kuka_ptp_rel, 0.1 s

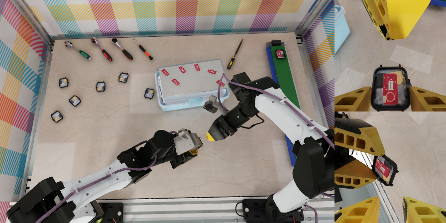R joints 19 103 75 -74 -48 -28, 233 -98 136, -37 67 -65, 49 -45 -74, 23. L joints -53 83 36 14 12 7, 210 -33 115, 32 -79 -53, -92 -38 1, 37. Camera 28 38 902, 36 1 -93, -2 -100 -2

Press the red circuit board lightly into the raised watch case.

R: PTP_REL {A1 -0.53, A2 0.04, A3 -1.72, A4 1.85, A5 -1.45, A6 -9.84}
R: GRIP(55.2)
L: GRIP(0.0)
